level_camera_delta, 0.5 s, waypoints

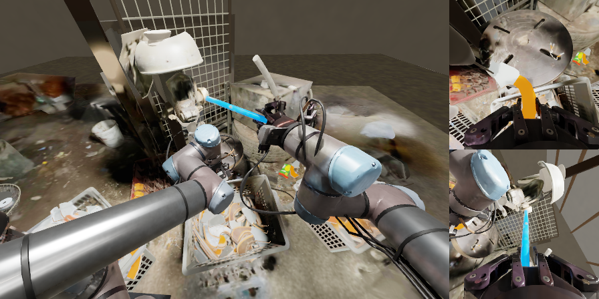R 106 257 427, -34 18 92, 22 -94 26, 31. L -63 567 426, -1 97 25, 100 2 -3, 35. Camera 1016, -2 69 72, 100 3 0

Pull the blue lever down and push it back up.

R500462500486500490501 L500500500500500500465
